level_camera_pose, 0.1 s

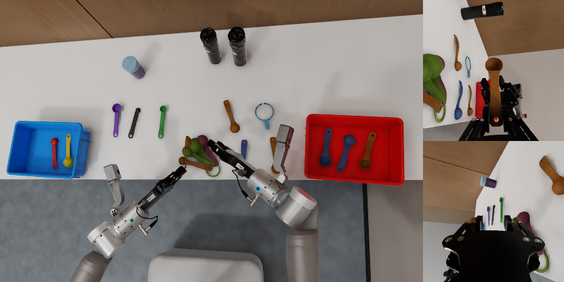R -115 751 127, -74 27 62, 37 93 3, 35. L -205 736 58, 73 9 68, 13 -99 -1, 18. Camera 861, -16 97 18, 99 17 0
R471688282426527562537593503035 L449684265573509568513401499018

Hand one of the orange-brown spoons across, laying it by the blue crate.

R473691289433547558563577510036 L435687265567525570537407498000
